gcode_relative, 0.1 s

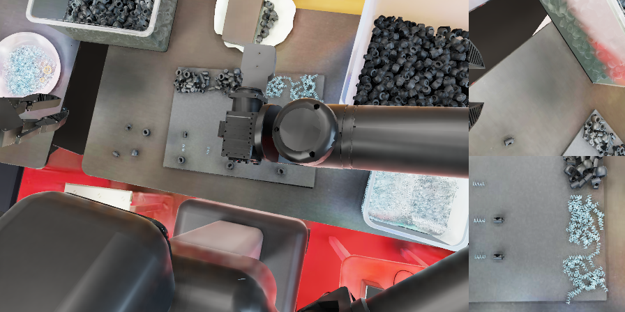R 277 -90 131, 8 1 -100, 6 -100 0, 94. L 263 368 109, 46 -40 -79, -66 -75 0, 31. Camera 181 -170 850, 7 18 -98, 19 -97 -16

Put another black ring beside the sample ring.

T1 G91 G1 X-0.1 Y-3.8 Z4.6
T2 G91 G1 X-0.2 Y-3.5 Z-0.9 A0.3 B0.6 C-0.6 S30.1
